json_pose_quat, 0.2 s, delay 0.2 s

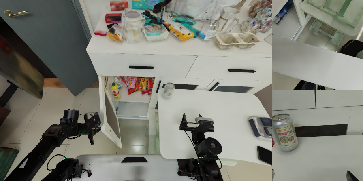R 245 -318 403, 99 -7 -14, -8 -99 -7, 88. L 202 194 343, 26 -58 -77, -91 -42 1, 13. Camera 25 -7 993, 55 0 -83, -1 -100 0
{"right": {"position": [0.245, -0.318, 0.403], "rotation": [0.002, -0.753, 0.054, -0.656], "gripper": 0.088}, "left": {"position": [0.202, 0.194, 0.343], "rotation": [0.185, 0.794, -0.506, 0.283], "gripper": 0.013}}

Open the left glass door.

{"left": {"position": [0.197, 0.249, 0.341], "rotation": [0.180, 0.776, -0.552, 0.248], "gripper": 0.007}}
